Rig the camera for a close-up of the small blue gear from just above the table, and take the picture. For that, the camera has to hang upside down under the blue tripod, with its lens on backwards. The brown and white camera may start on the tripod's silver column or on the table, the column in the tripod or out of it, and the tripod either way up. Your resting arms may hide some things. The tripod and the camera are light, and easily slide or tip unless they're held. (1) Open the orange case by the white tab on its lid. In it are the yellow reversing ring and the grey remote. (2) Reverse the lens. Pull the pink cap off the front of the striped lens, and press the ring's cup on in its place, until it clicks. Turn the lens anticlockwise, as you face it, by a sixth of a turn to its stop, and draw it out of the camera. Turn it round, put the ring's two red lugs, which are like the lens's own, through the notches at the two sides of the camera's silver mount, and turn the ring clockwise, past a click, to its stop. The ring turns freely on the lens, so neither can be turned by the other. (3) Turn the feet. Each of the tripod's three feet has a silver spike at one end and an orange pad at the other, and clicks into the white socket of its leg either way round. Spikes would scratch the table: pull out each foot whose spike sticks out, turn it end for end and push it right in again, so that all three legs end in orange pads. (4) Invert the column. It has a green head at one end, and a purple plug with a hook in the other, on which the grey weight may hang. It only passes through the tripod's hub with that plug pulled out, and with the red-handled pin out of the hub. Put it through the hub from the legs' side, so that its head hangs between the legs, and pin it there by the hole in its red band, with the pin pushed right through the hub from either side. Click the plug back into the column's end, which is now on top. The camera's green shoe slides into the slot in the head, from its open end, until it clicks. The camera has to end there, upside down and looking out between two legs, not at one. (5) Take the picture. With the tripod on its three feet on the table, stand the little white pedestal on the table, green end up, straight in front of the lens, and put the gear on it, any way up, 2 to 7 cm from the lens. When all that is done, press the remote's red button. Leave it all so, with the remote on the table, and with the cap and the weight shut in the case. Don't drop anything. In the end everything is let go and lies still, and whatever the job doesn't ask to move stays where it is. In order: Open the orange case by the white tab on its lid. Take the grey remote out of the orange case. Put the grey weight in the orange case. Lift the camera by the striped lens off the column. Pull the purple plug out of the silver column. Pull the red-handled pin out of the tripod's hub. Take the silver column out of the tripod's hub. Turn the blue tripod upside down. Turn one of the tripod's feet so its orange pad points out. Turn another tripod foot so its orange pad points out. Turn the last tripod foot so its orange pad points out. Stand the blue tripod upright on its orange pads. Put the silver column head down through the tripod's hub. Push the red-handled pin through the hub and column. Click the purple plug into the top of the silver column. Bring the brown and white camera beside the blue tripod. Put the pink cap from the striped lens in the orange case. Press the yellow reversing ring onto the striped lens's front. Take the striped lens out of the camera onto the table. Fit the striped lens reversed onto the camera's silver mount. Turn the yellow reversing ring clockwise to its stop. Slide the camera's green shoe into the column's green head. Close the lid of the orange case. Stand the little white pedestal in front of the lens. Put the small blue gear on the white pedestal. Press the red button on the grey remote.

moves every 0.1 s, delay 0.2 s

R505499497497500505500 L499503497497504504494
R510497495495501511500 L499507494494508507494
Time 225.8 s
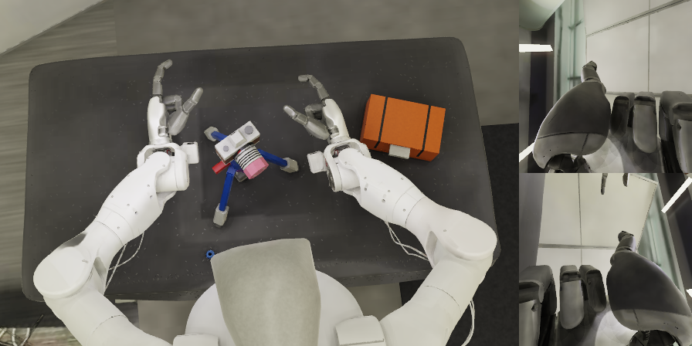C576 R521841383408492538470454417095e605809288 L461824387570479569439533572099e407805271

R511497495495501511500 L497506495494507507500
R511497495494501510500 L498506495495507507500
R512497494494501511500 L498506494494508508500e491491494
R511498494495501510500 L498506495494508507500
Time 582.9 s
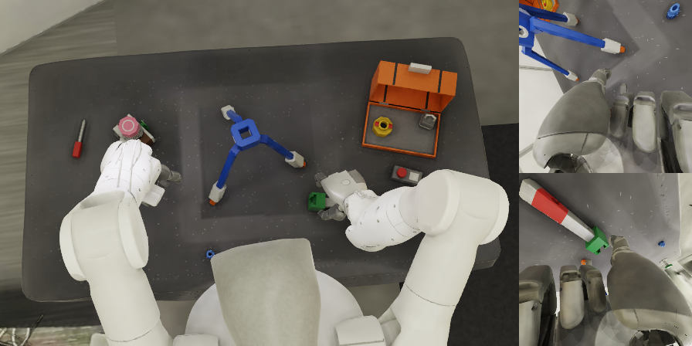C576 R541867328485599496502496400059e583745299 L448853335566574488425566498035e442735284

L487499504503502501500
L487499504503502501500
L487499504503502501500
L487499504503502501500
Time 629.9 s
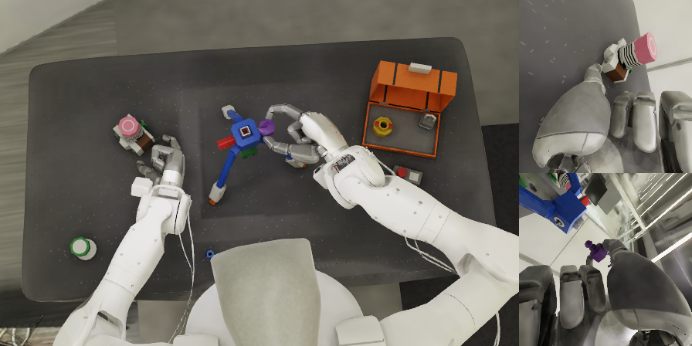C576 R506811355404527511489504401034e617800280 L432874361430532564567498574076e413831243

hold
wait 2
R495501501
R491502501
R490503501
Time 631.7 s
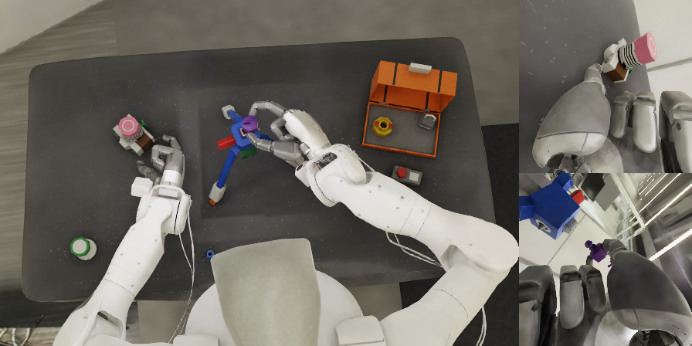C576 R497813356404527512489505401034e611804286 L432874361430532564567498574076e413831243

R496501501
R496501500
R497501500
R497501501
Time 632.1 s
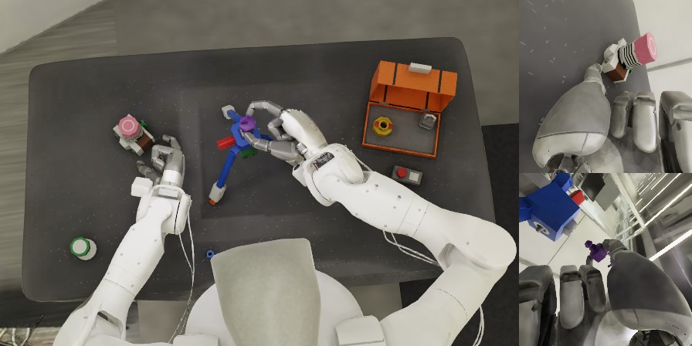C576 R496813357404527512489505401034e610804286 L432874361430532564567498574076e413831243

R497501501
R496501501
R497501501
R498501500
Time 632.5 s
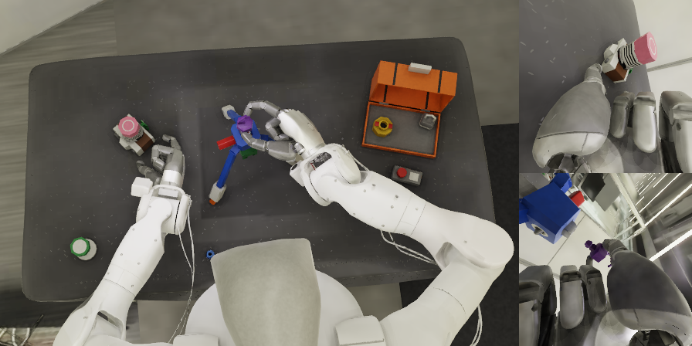C576 R494814357404527512489505401034e609805287 L432874361430532564567498574076e413831243

hold
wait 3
R501505501501500501490
R502509501
R501508501501499501490
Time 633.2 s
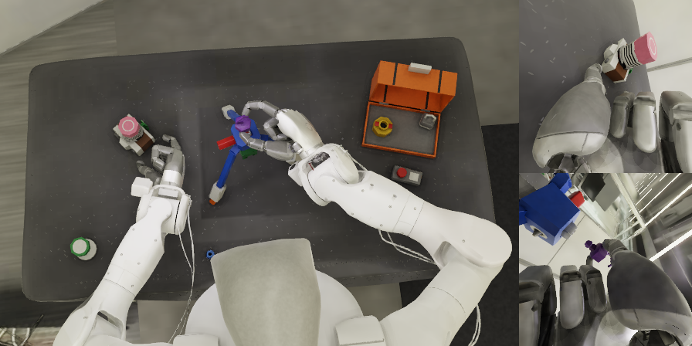C576 R494814357404526512489506401034e608805287 L432874361430532564567498574076e413831243

R501507501
R501508500501500501490
R501507500
R500505500501499500490
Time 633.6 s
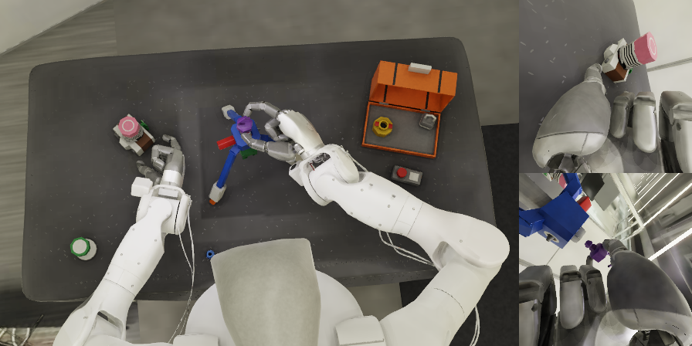C576 R495818358404524512489507401034e608807287 L432874361430532564567498574076e413831243

R500504500
R500505500
R500505500
R500505500
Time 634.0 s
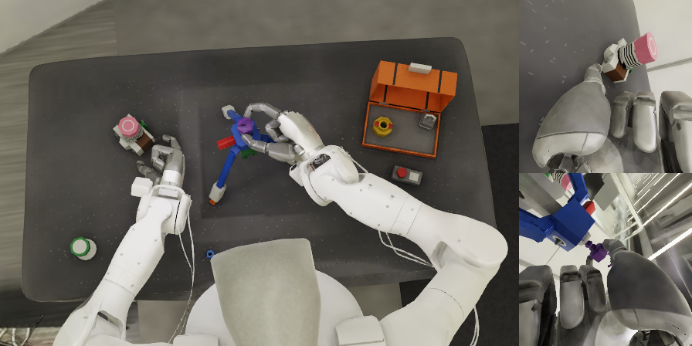C576 R495820358404524511490508401034e607808286 L432874361430532564567498574076e413831243

R500504500
R500504500
R500504500
R500504500
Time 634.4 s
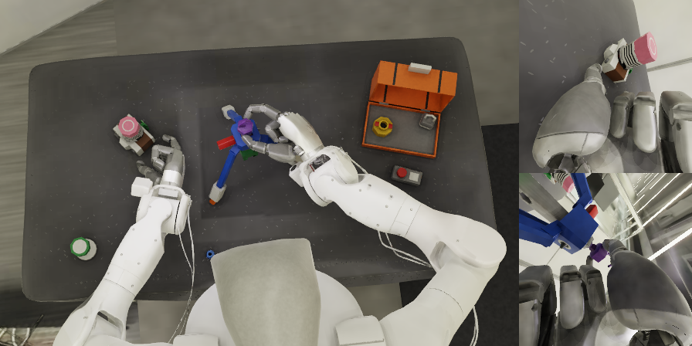C576 R495822358404524511490508401034e607808286 L432874361430532564567498574076e413831243

R500504500
R500504500
R500504500
R500504500
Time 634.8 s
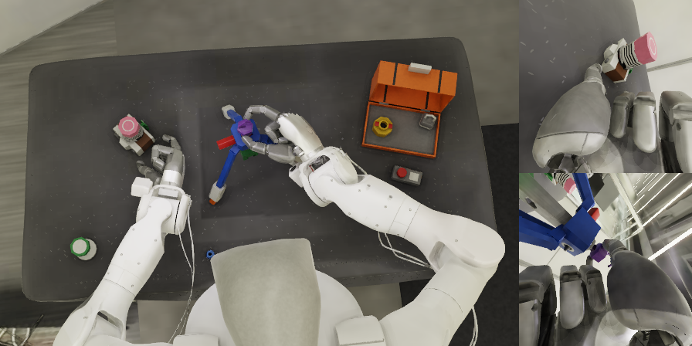C576 R495823358404524511490508401034e607809286 L432874361430532564567498574076e413831243

R500504500
R500504500
R500504500
R500504500
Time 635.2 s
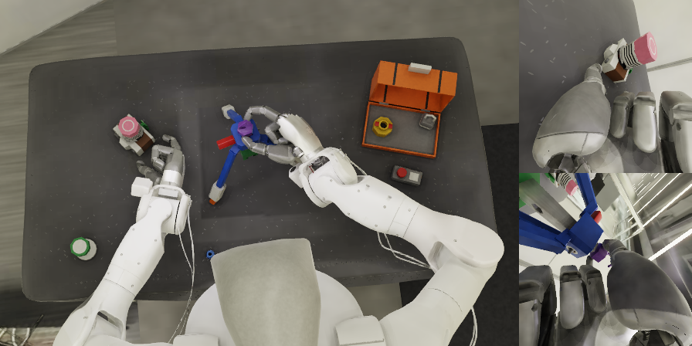C576 R495824358404524511490508401034e606809286 L432874361430532564567498574076e413831243

R500504500
R501504499
R501504499
R501504500
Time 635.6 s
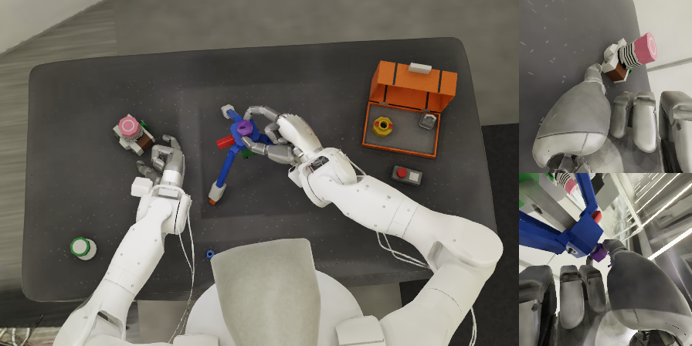C576 R495824358403524512490509401034e606810286 L432874361430532564567498574076e413831243

R500503500
R500503500
R501504500
R501504500
R500503500
R500503500
R501504500
R501504500
R500503500
R500503500 L497502502
R501504500 L494503504
R501504500 L494502505
R501503500 L494502504
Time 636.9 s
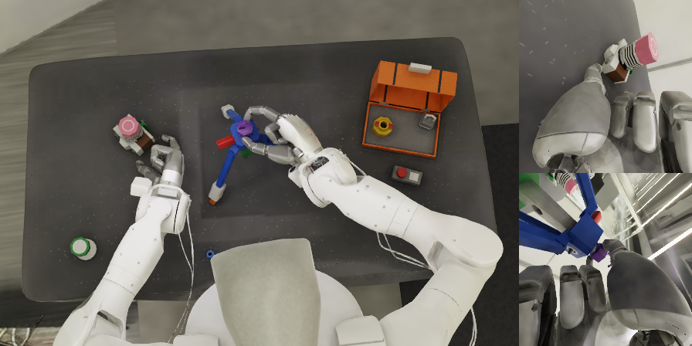C576 R495824358403524511490509401034e606810286 L430874361430532564567499574076e413831244

R500503500 L495502504501501499500
R500504500 L496502504e505505497
R501504500 L496501503e506506498
R501503500 L498503501
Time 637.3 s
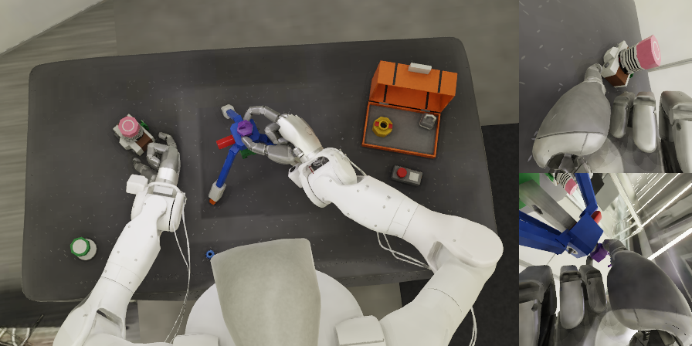C576 R495824358403524512490509401034e606810286 L428875363431531565568497573076e414831244

R501503500 L497502502
R501504500 L497501502
R500504500 L498500502
R500503500 L498501502
